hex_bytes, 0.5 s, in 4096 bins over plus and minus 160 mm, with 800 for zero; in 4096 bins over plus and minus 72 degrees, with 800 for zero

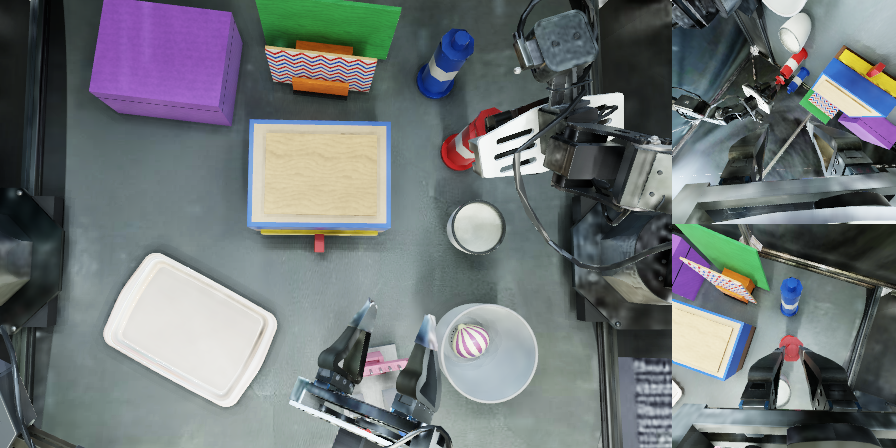R 213 530 169, -16 87 47, 95 0 31, 17. L 73 448 -53, 40 34 85, -74 66 8, 60. Camera 700, 3 100 8, 100 -3 0

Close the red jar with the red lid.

7CE7FA8617E78067E4FFF800800800800800800079
